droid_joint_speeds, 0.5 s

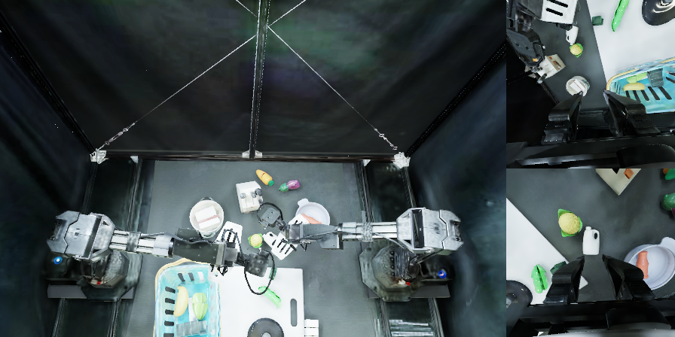R joints -9 3 29 -11 44 37, 84 -98 71, 17 21 -96, 78 -62 1, 36. L joints -7 5 -8 14 90 10, 12 79 238, 24 -6 -97, -92 30 -25, 38. Camera -217 43 1210, 45 -4 -89, 0 -100 4

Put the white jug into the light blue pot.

[0.00, 0.02, 0.00, -0.02, -0.03, 0.02, 0.37, 0.00, 0.00, 0.00, 0.00, 0.00, 0.00, 0.33]
